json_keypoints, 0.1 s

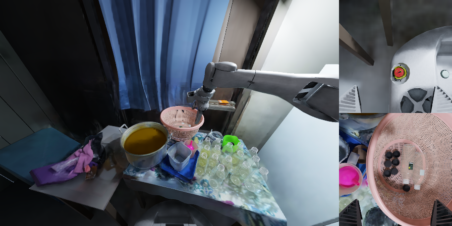R 624 -152 312, 38 7 -92, 92 2 39, 119. L 102 254 -122, 35 0 -94, 0 -100 0, 119. Base. Head 0 30. Camera 39 23 673, 86 1 -50, 1 -100 0
{"right": {"points": [577.6, -160.2, 422.8, 559.6, -153.0, 285.4, 687.9, -150.3, 339.2]}, "left": {"points": [60.4, 253.9, -9.3, 102.1, 183.9, -121.5, 102.1, 323.1, -122.1]}, "base": [0.0, 0.0, 0.000], "head": [0.000, 0.524]}

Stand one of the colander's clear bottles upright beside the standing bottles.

{"right": {"points": [577.5, -160.1, 422.8, 559.4, -152.9, 285.4, 687.8, -150.2, 339.2]}, "left": {"points": [60.5, 253.9, -9.3, 102.1, 184.0, -121.6, 102.1, 323.2, -122.0]}, "base": [9.3, 2.1, 0.003]}
